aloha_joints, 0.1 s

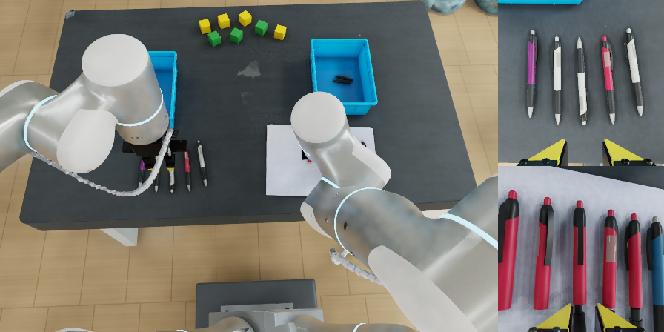R joints 79 -68 -51 140 -11 67 47, 462 -188 27, 21 -24 -95, -4 -97 23, 13. L joints -29 -18 23 116 42 25 -31, 419 239 138, 0 0 -100, 0 -100 0, 23. Camera 72 58 967, 38 -3 -92, -3 -100 1
[-0.500, -0.320, 0.401, 2.026, 0.726, 0.434, -0.546, 0.27, 1.385, -1.179, -0.887, 2.452, -0.194, 1.173, 0.822, 0.16]

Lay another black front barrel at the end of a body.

[-0.500, -0.320, 0.401, 2.026, 0.726, 0.434, -0.546, 0.27, 1.399, -1.165, -0.890, 2.451, -0.193, 1.153, 0.821, 0.15]
